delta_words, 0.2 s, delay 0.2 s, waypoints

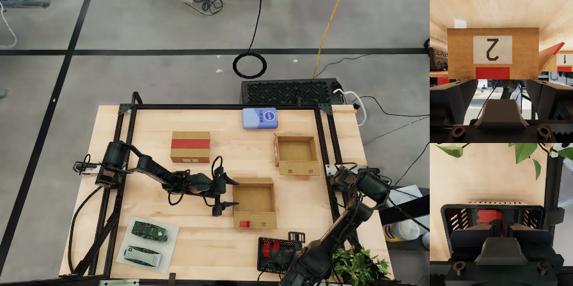R 254 1016 -2, 1 100 0, -10 0 -99, 2. L 61 985 232, 93 36 -4, 5 0 100, 68. Camera 1059, -2 91 41, 100 2 0

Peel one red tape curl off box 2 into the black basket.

R down 1 tipaway 0 open 22 L right 0 open 1
